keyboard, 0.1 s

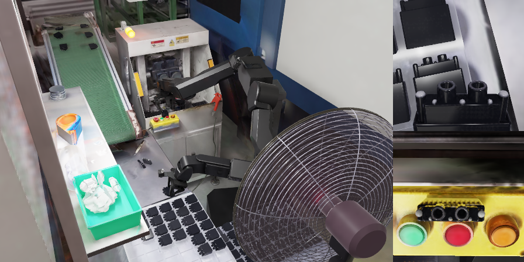R -214 1192 2043, 1 100 -1, 90 0 43, 87. L -119 1127 1164, -47 88 -1, -21 -10 97, 47. Camera 1235, 0 56 83, 100 0 0

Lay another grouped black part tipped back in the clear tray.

R> d1 f1 w1 L> d12 r2 s24 i1 q1 l3 x11
